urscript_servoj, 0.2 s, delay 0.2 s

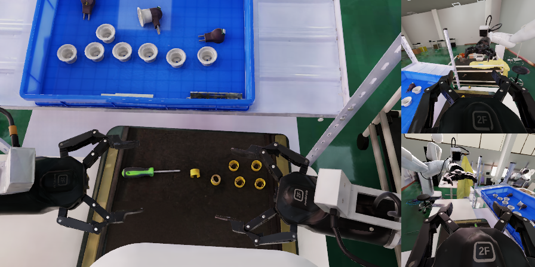R joints 63 -37 -18 74 -44 -83 10, 386 -47 522, 18 98 -12, 98 -17 11, 94. L joints -64 35 16 -73 42 85 -13, 383 66 536, 22 -97 -7, -97 -21 -9, 94. Camera 222 -29 1033, 43 3 -90, 7 -100 0
servoj([1.0944, -0.6440, -0.3119, 1.2942, -0.7625, -1.4465, 0.1808]) # right
rq_move(0) # right
servoj([-1.1203, 0.6181, 0.2833, -1.2710, 0.7382, 1.4851, -0.2273]) # left
rq_move(0) # left

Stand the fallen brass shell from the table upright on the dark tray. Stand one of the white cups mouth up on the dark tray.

servoj([1.1315, -0.6438, -0.3636, 1.2035, -0.8218, -1.4806, 0.1989]) # right
servoj([-1.2725, 0.7159, 0.3640, -1.0556, 0.8437, 1.5360, -0.1836]) # left
